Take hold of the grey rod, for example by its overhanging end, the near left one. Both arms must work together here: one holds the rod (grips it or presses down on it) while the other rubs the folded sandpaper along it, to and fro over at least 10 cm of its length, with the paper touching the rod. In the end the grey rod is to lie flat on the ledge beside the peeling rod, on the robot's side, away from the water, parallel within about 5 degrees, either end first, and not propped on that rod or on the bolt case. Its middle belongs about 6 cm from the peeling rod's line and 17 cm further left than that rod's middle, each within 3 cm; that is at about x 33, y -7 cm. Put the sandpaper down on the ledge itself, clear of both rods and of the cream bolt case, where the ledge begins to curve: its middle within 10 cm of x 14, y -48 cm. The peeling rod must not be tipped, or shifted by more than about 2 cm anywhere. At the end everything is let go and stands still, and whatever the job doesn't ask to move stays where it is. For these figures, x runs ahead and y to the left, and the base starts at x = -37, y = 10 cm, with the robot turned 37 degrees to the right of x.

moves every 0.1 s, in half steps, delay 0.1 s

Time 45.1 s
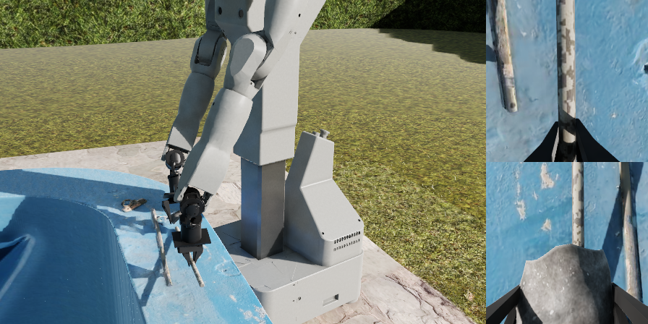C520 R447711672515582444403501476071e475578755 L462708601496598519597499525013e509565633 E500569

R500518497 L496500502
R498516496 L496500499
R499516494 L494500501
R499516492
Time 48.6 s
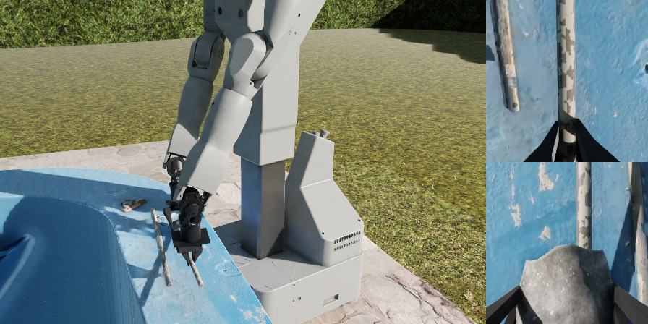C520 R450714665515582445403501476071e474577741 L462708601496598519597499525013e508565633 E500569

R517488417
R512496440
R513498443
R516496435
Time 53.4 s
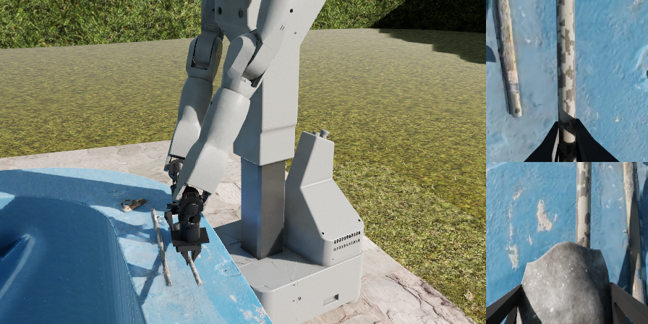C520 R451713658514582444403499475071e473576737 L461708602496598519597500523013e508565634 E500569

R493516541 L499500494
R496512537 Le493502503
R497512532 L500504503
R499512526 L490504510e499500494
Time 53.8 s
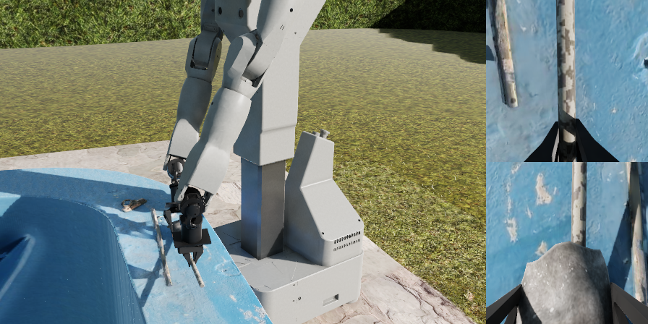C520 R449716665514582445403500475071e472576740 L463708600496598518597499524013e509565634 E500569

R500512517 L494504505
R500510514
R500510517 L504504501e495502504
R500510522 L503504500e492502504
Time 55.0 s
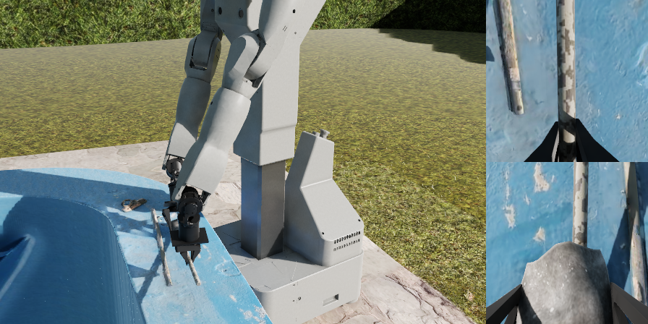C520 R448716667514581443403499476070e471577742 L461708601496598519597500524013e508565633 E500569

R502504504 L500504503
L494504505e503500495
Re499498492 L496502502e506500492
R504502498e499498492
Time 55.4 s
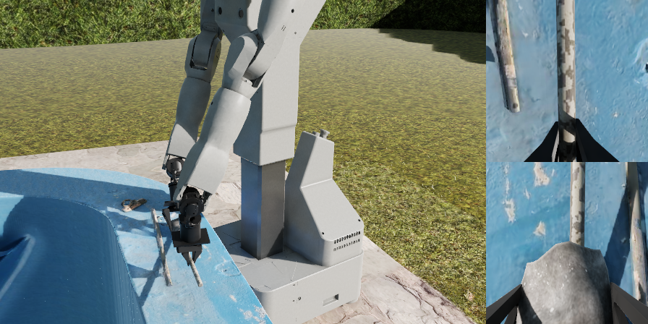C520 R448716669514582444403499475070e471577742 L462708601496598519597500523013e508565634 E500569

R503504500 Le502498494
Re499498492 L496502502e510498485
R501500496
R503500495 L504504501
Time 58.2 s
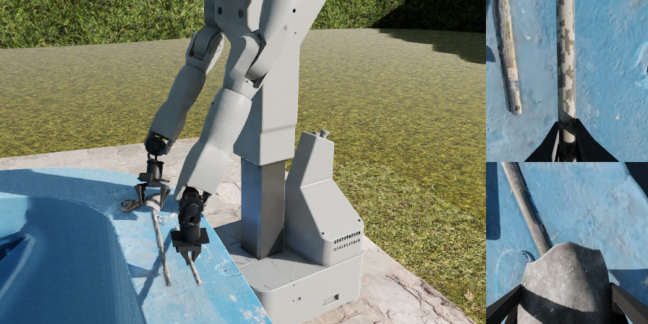C520 R416709702493589455402501517070e471576772 L461708602496598519597500523013e509565633 E500569

R474500523502508501500
R478500521502506501500
R481502521503504500500
R482502519503504500500
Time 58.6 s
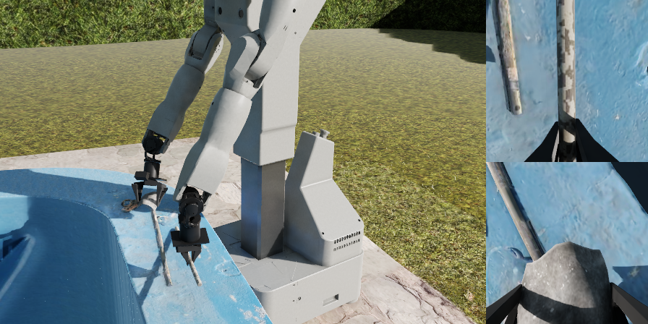C520 R413708704491589456402501521070e470576773 L461708602496598519597500523013e509565633 E500569

R483502517
R483500515502504501500
R481500513
R484500513502504501500
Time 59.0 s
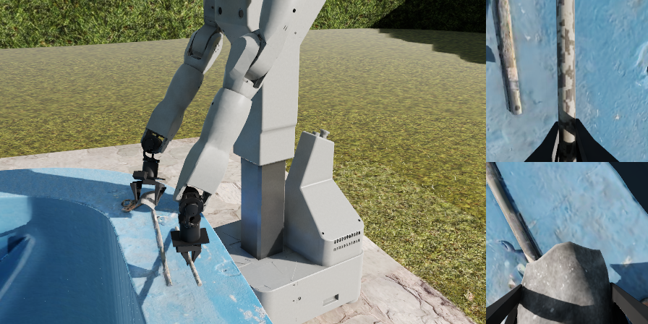C520 R411709706491590457403501523070e470576773 L461708601496598519597500524013e509565633 E500569

R488500511
R491498506
R493500503
R493500503
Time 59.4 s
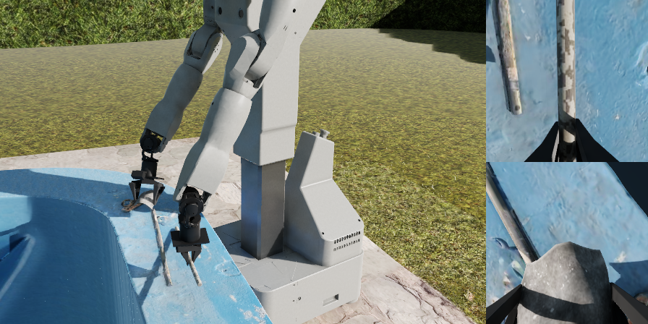C520 R410709708490590458403501524070e469575774 L461708601496598519597500524013e509565633 E500569

R494500501
R494500501
R496500502
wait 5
R492506487500502500500 L500510500503500500490
R481508475500504500500 L500516500504500501490
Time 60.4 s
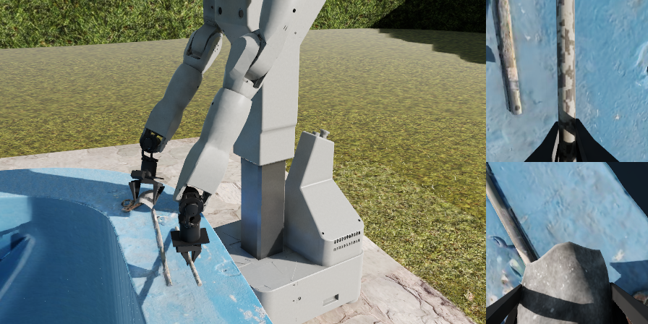C520 R410709708490591459403501525070e469577773 L461708601496598519597499523013e510566632 E500569

R469514454499506502500 L500530500509500501490
R460512443498506503500 L498536499510500502490
R465514439 L497538498510498502490
R478524455497502500500 L497538498509498504490
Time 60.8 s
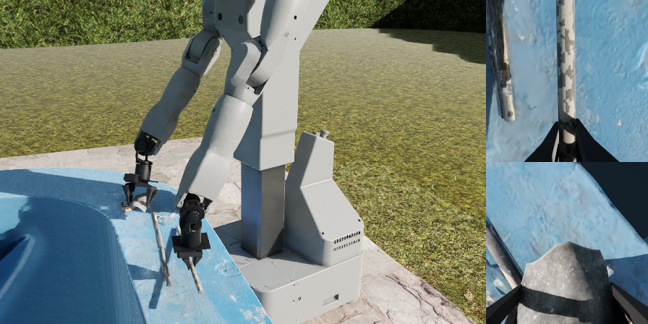C520 R403710701488590459404500529070e467582772 L462713601495597525597499524013e510571630 E500569

R485530473 L494536501509500504490
R489530480 L494532501508500503490
R494526484500502500500 L494526501506500502490
R495522489 L494520501
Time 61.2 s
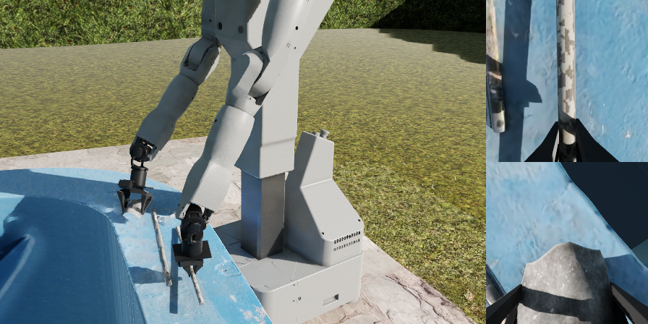C520 R401715698487591460405500530070e466588770 L462718601494595530597499524013e511577629 E500569

R498518489 L496516499503500500490
R499518492 L497512500
R499520494 L496512499503500502490e508516489
R499518492 L497512500e509516487
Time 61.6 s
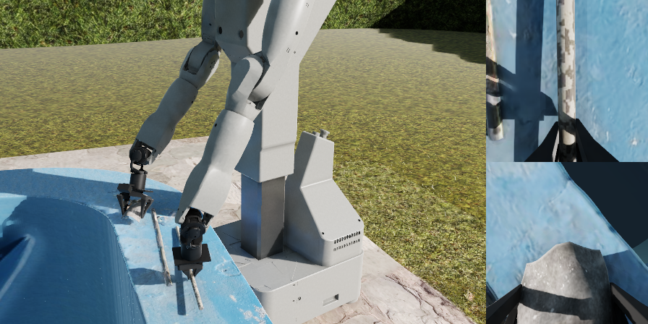C520 R400717697487591460405500530070e466591769 L461720601494595531597499523013e511580628 E500569

R502514494 L500510497
R502510497 L500506497
R502506497 L493502500
R502504497 L492502504
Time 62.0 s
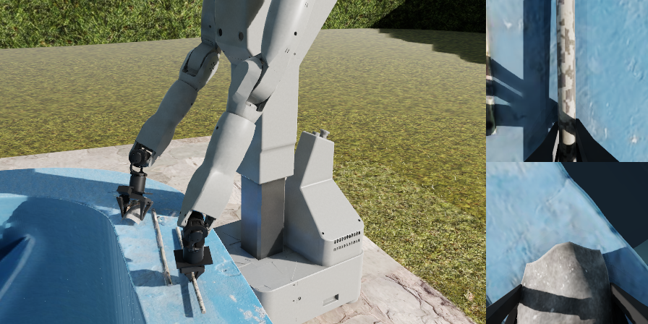C520 R400719697487591459405500531070e466592768 L462721600493595531597499524013e512581627 E500569

R501502496 L494502505
R501504498 L495502504
R501504498 L495502504
R502504497
R500502497
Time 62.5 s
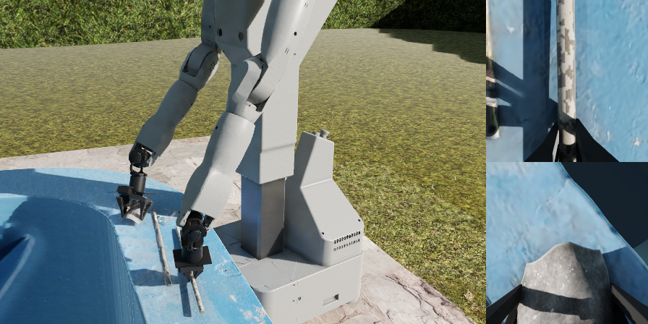C520 R400719696487590459405500531070e466592768 L462721601493595532597499524013e512581627 E500569

hold
hold
R500504500 L502502497
R502504501
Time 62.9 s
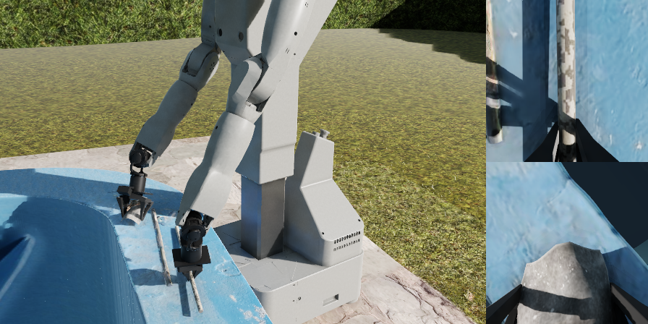C520 R400719696487590459405500531070e466592768 L461720601493595532597499523013e512581627 E500569

Le495506507
L500504500e491506513
R499504502 L502506504e493506510
L504508512
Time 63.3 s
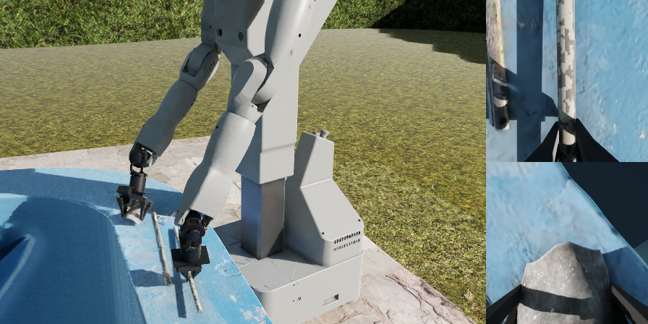C520 R400719696487590459405500531070e466592768 L461720599492595531597500524013e512580626 E500569

L503508509
hold
L499502494
Le502502494
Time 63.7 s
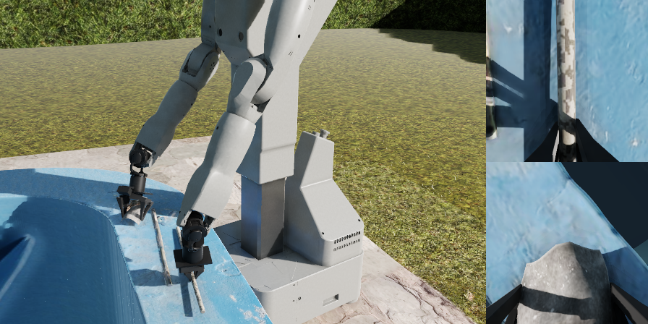C520 R400719696487590459405500531070e466592768 L462721600494595532597499524013e512581627 E500569

hold
L498502496
L499502494
hold
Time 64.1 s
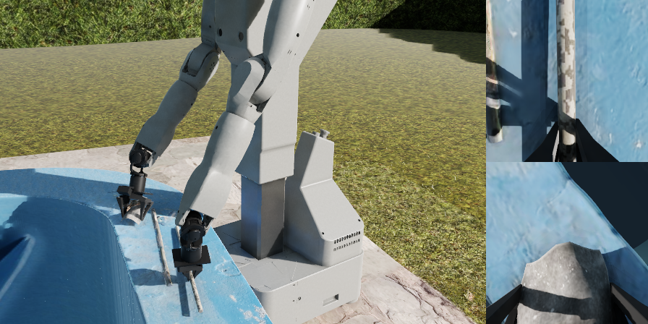C520 R400719696487590459405500531070e466592768 L462720600493595531597499523013e512581627 E500569

L500504503
L498504503
L498502503
L496502502e505504493
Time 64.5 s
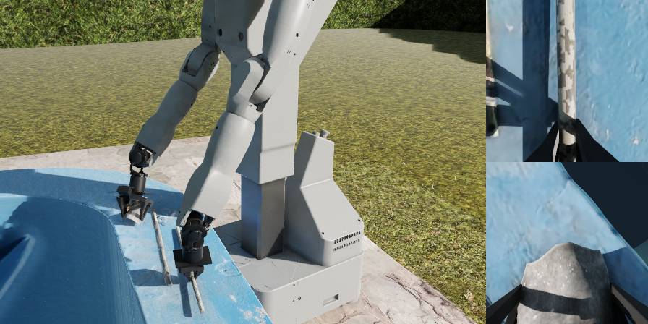C520 R400719696487590459405500531070e466592768 L462720601493595532597499524013e511581627 E500569

R504508491497500500500
R508514481 L501502496
R506518485 L504502491e494504505
R502516490 L508504496e493504510
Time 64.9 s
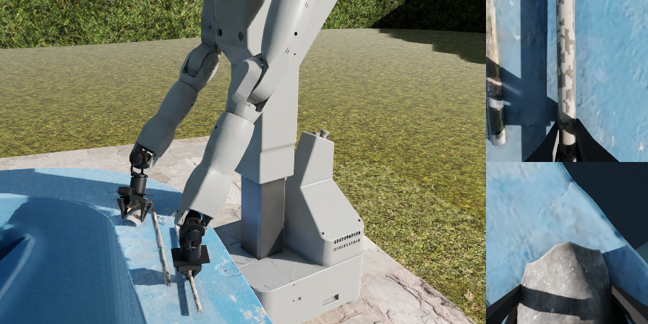C520 R401720694487590458405501531070e466593766 L460720601492594532597500524013e511581627 E500569

R496510495 L509508504e495506511
R495508497 L509510508e495506511
R498506496502500501516 L512510511501500498526e496506509
R496504495502500501516 L504508512501500498526
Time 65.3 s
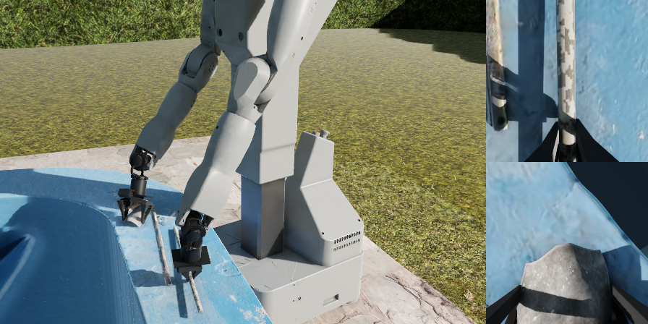C520 R401721694488590458405501531074e465593765 L462720599493595531597499524016e511581627 E500569

R498504496500500500510 L495504511502500501522e496502502
R498504499 L500506503500502500505
R500504503 L504508505
L504508508
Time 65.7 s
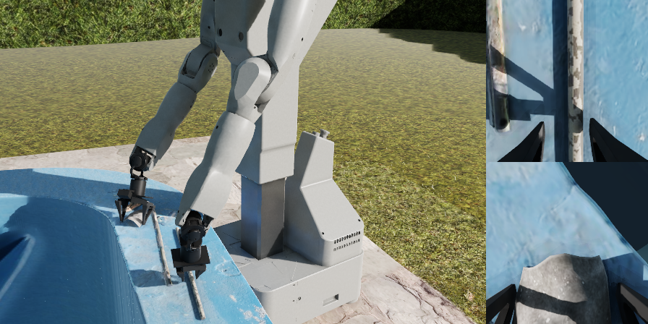C520 R401721694487590458405501531084e465593764 L461720599493595532597500523038e510581628 E500569

L500506507
R500496500 L502502501
R500496500 L502496501e552498443
R503492500 L503490500e572492421
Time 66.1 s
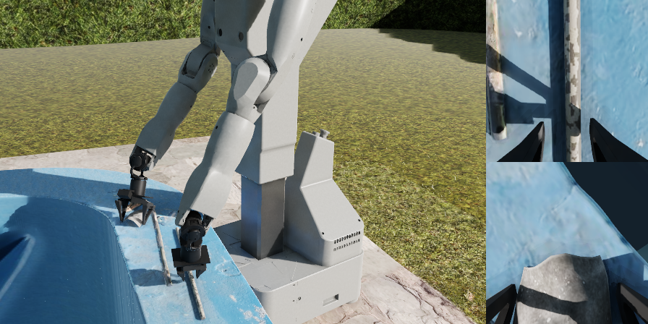C520 R401721693487590458405501530084e465593765 L459720602492594533597501523038e513580626 E500569

R502464504 L513474492e591482398
R501466506 L518460481e593474391
R501454508 L519442479e597468392
R502476511 L515450481e573472419
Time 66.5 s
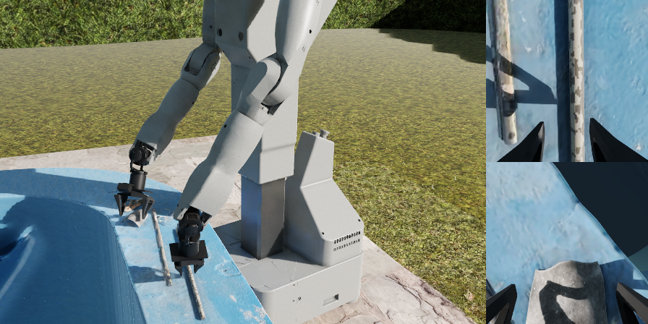C520 R401714693487590459405501530084e468592771 L460715602492594533597500523038e525578614 E500569

R502446504 L511436488e573468424
R501462506 L506448487
R506436499 L502432487
R501430508 L501420484
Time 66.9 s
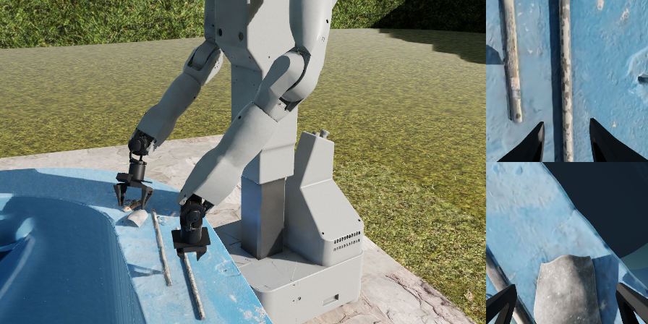C520 R401704693487590459405500531084e470591779 L462704602494594532597499523038e537572601 E500569

R504416505 L495408489
R500454507 L500446478
R503488507 L504484481
R504506505 L504504491
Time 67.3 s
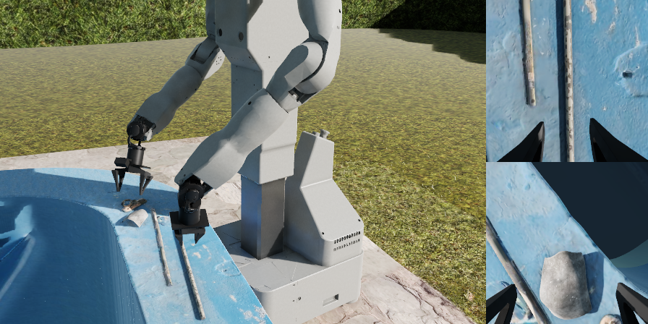C520 R399692694486590458405500530084e471589786 L461691599492594532597500524038e544566593 E500569

R506506502 L500504503
R506506502 L499504502
R506506502
R504506501
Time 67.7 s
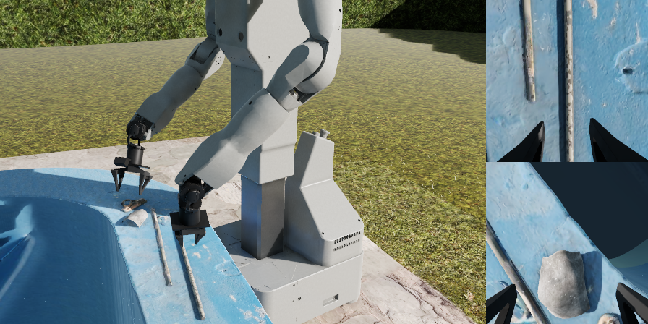C520 R400692694486590458405500530084e471589786 L461691600492594532597500524038e544566593 E500569

R503504500
hold
hold
hold
